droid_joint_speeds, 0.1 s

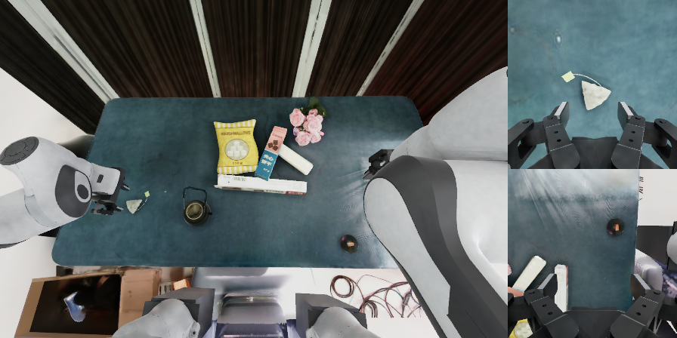R joints 0 -41 0 -153 -1 111 44, 329 -257 309, 1 -2 -100, -100 -1 -1, 85. L joints 9 -3 20 -155 2 152 73, 360 440 102, 0 0 -100, -100 3 0, 58. Camera 183 -10 775, 40 3 -92, 4 -100 -2

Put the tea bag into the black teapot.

[0.00, 0.00, 0.00, 0.00, 0.00, 0.00, 0.00, 0.00, 0.00, 0.01, 0.00, 0.00, -0.01, 0.01, 0.00, 0.32]
